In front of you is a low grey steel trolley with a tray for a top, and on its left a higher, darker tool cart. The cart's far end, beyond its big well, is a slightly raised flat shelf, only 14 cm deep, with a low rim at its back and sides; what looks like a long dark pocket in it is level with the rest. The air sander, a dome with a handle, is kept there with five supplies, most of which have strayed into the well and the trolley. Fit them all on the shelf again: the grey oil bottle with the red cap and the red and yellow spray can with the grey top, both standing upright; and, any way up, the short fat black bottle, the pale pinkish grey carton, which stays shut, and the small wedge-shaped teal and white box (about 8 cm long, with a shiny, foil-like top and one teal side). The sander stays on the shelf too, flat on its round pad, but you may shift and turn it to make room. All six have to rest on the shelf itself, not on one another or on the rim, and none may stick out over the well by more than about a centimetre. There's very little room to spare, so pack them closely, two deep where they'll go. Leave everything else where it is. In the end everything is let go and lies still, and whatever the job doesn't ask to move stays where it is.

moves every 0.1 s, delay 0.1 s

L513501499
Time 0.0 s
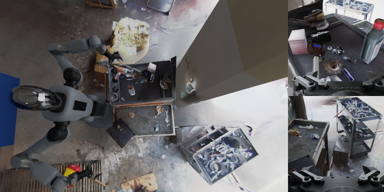C580 R416790148579559518520502402102e275751176 L445789378567558455448495415102e308753397

L526503498
L533505496e530482526
L535506498500501501500e532475526
L534508499
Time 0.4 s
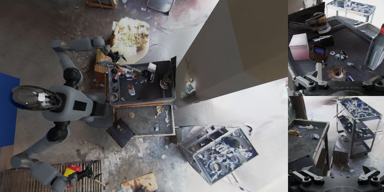C580 R416790148579559518520502402102e275751176 L457790377567559454447495415102e317750405

L521505500
L521505500500502501500e524480514
L529506499501504502500e536475519
L536508500502504502500
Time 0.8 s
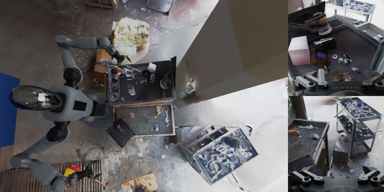C580 R416790148579559518520502402102e275751176 L466792376565559453445494417102e327744411

L523505503
L523506502502504502500
L530507500503508503500e546489511
L536507498503509503500
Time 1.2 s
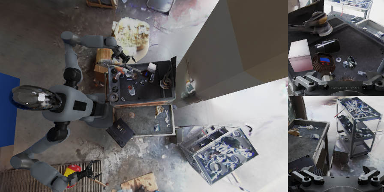C580 R416790148579559518520502402102e275751176 L478794375560562450439495421102e343740416

L535508504505510505500
L536509504507513506500
L526504504504508504500
L522504506505508504500
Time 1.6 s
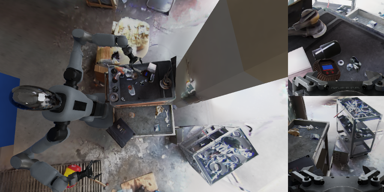C580 R416790148579559518520502402102e275751176 L491797374547570446427496432102e367736418

L522507505508512506500
L527504499510514506500
L524505504511513506500
L521503505511513505500
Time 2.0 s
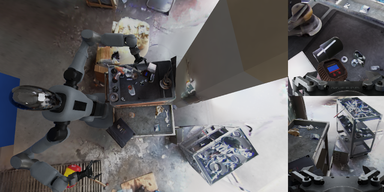C580 R416790148579559518520502402102e275751176 L500800375528582449415497448102e389734414

L518502504512512505500
L515504505513512505500e541483480
L514503502513512505500e539480478
L512504505514511504500
